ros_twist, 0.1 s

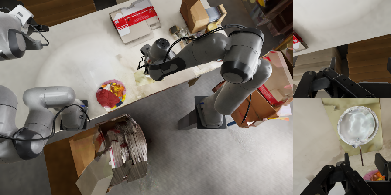R 246 -24 113, 1 26 -97, -100 4 1, 50. L 350 537 418, 50 1 -86, -2 100 -1, 88. Camera -247 -8 1247, 25 -2 -97, -2 -100 1

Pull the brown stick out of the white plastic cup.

right_twist: {linear: {x: -0.001, y: 0.005, z: -0.010}, angular: {x: 0.00, y: 0.00, z: 0.00}}
right_gripper: {position: 0.050}
left_twist: {linear: {x: 0.000, y: 0.000, z: 0.000}, angular: {x: 0.00, y: 0.00, z: 0.00}}
left_gripper: {position: 0.088}
